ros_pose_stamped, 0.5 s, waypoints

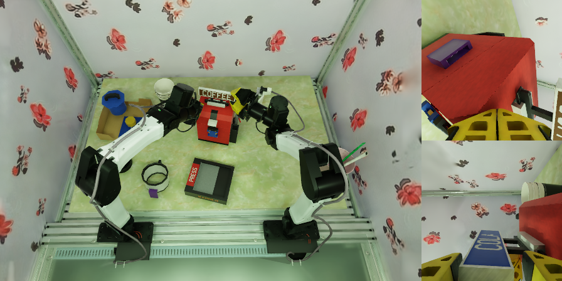R 432 -99 260, 61 79 0, 1 -1 -100, 47. L 417 26 220, 65 -41 -64, 52 -37 77, 0. Camera -158 -15 985, 49 0 -87, -1 -100 -1
right_pose: {position: {x: 0.4324, y: -0.0991, z: 0.2598}, orientation: {x: -0.670, y: 0.227, z: -0.233, w: 0.667}}
right_gripper: {position: 0.0473}
left_pose: {position: {x: 0.4165, y: 0.0256, z: 0.2202}, orientation: {x: 0.801, y: 0.423, z: 0.210, w: 0.367}}
left_gripper: {position: 0.0000}

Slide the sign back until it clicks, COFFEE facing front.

right_pose: {position: {x: 0.4304, y: -0.1011, z: 0.2618}, orientation: {x: -0.668, y: 0.228, z: -0.232, w: 0.670}}
right_gripper: {position: 0.0484}
left_pose: {position: {x: 0.4106, y: 0.0297, z: 0.2002}, orientation: {x: 0.815, y: 0.433, z: 0.191, w: 0.335}}
